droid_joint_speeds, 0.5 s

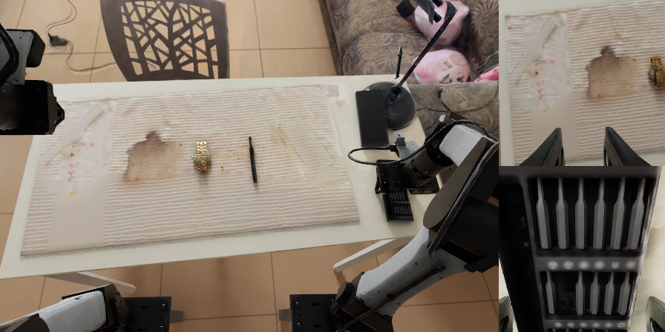R joints -32 110 68 -48 0 -32, 280 -409 13, -1 0 -100, -2 -100 0, 87. L joints 13 78 100 -83 6 11, 282 278 323, 50 1 -87, 1 -100 0, 29. Camera 3 -2 728, 43 -5 -90, -2 -100 5

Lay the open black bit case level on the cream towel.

[0.00, 0.00, 0.00, 0.01, 0.00, 0.00, 0.29, 0.00, 0.00, 0.00, 0.00, 0.00, 0.00, 0.69]
